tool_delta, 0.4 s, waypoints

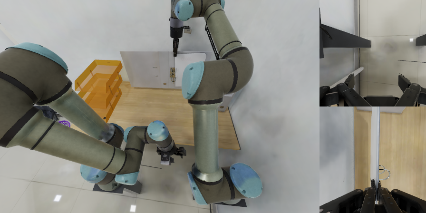R 86 419 795, 0 100 -2, -12 -2 -99, 4. L 48 714 214, 25 97 -4, -96 25 12, 88. Camera 771, -4 77 63, 100 5 0

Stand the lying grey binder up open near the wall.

R498485496506500500496 L500500501500500500500
